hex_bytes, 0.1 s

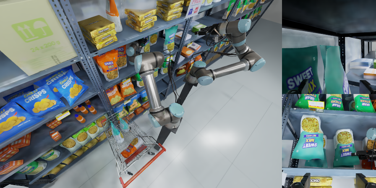R 470 451 971, -60 42 68, -75 1 -66, 79. L 14 624 1226, 39 0 92, 92 3 -39, 88. Camera 844, 0 81 59, 100 0 0

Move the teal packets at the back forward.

8008008008008008001677FE8018088008008000BF
